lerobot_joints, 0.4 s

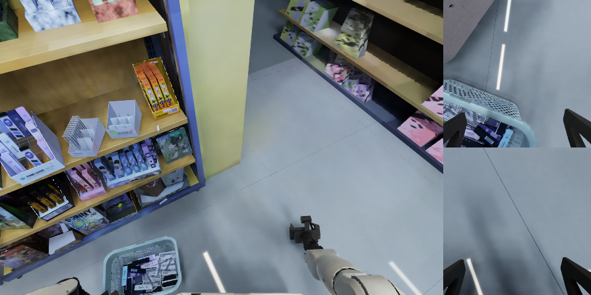R joints -15 -7 3 7 0 29 0, 473 -328 52, 77 -6 -63, 3 -99 13, 89. L joints -33 68 -27 -99 -49 -32 41, 107 424 274, -30 -22 -93, -60 80 0, 89. Torso joints -613. Base. Head 0 55. Camera 160 61 1159, 58 0 -82, 0 -100 0
{"right_j1.pos": -15.1, "right_j2.pos": -7.0, "right_j3.pos": 3.2, "right_j4.pos": 7.1, "right_j5.pos": 0.1, "right_j6.pos": 28.6, "right_j7.pos": 0.4, "right_grip.pos": 99, "left_j1.pos": -33.5, "left_j2.pos": 68.4, "left_j3.pos": -26.6, "left_j4.pos": -98.6, "left_j5.pos": -48.6, "left_j6.pos": -31.6, "left_j7.pos": 41.3, "left_grip.pos": 99, "t1.pos": -613.0, "forward.pos": 0.0, "left.pos": 0.0, "turn_left.pos": 0.0, "pan.pos": 0.0, "tilt.pos": 55.3}

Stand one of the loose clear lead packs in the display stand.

{"right_j1.pos": -15.1, "right_j2.pos": -7.0, "right_j3.pos": 3.2, "right_j4.pos": 7.1, "right_j5.pos": 0.1, "right_j6.pos": 28.6, "right_j7.pos": 0.4, "right_grip.pos": 99, "left_j1.pos": -33.5, "left_j2.pos": 68.4, "left_j3.pos": -26.6, "left_j4.pos": -98.6, "left_j5.pos": -48.6, "left_j6.pos": -31.6, "left_j7.pos": 41.3, "left_grip.pos": 99, "t1.pos": -613.0, "forward.pos": 18.1, "left.pos": -6.7, "turn_left.pos": -2.1, "pan.pos": 0.0, "tilt.pos": 55.3}
